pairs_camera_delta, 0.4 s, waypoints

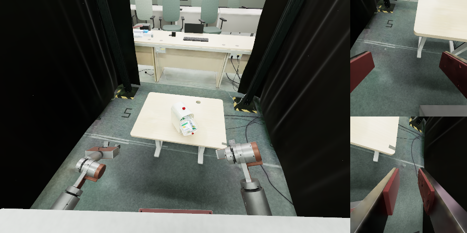R 332 183 783, 44 14 89, 88 -27 -40, 23. L -412 199 930, 1 -6 100, 100 0 -1, 84. Base. Camera 978, 0 -68 -73

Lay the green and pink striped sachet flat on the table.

R: position x=+0 y=+0 z=+0 grip=-1 | L: position x=+0 y=+0 z=+0 rotation rx=+0.0 ry=+0.1 rz=+0.1 | base forward=+19 left=+1 turn_left=+2.2
